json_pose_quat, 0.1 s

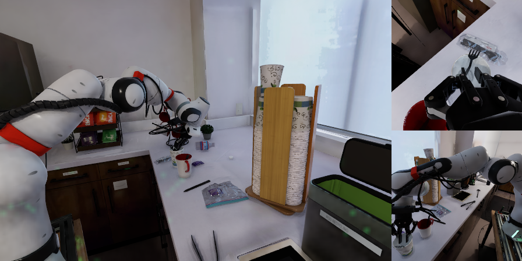R 639 387 108, -29 49 -82, 87 50 -1, 28. Camera 130 -562 511, 55 79 -27, 81 -58 -5
{"arm": {"position": [0.639, 0.387, 0.108], "rotation": [0.261, -0.479, -0.826, -0.146], "gripper": 0.028}}

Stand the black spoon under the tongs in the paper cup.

{"arm": {"position": [0.642, 0.378, 0.137], "rotation": [0.258, -0.479, -0.827, -0.142]}}
